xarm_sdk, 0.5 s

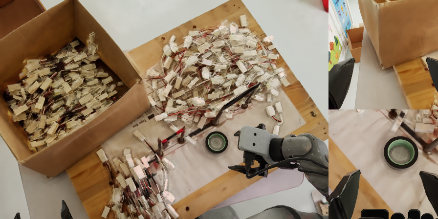R 159 -194 49, 41 50 -76, 75 -66 -3, 71. L 231 216 147, 92 -23 -32, -24 -97 1, 82. Camera 107 19 873, 25 -14 -96, -48 -87 0
right.set_servo_cartesian([158.9, -193.6, 48.8, -178.0, -40.1, 47.7])
right.set_gripper_position(742)
left.set_servo_cartesian([231.1, 215.7, 146.7, 177.8, -71.2, -11.8])
left.set_gripper_position(850)

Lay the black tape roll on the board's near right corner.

right.set_servo_cartesian([174.3, -187.4, 46.9, -173.8, -38.3, 35.8])
right.set_gripper_position(740)
